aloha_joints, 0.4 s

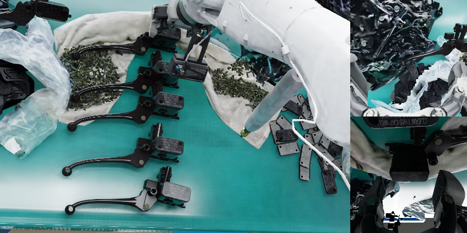R joints -170 96 95 -40 -85 -17 -37, 592 -172 79, 20 -4 -98, 16 99 0, 74. L joints 70 -76 -84 -105 72 0 -61, 556 240 226, 79 -14 -59, -17 -99 0, 120. Camera 152 186 858, 28 -39 -88, -13 -92 36
[1.213, -1.326, -1.475, -1.829, 1.255, -0.002, -1.065, 1.00, -2.966, 1.674, 1.660, -0.692, -1.484, -0.299, -0.641, 0.61]

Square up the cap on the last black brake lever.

[1.213, -1.326, -1.475, -1.829, 1.255, -0.002, -1.065, 1.00, -2.866, 1.673, 1.671, -0.803, -1.474, -0.303, -0.628, 0.62]
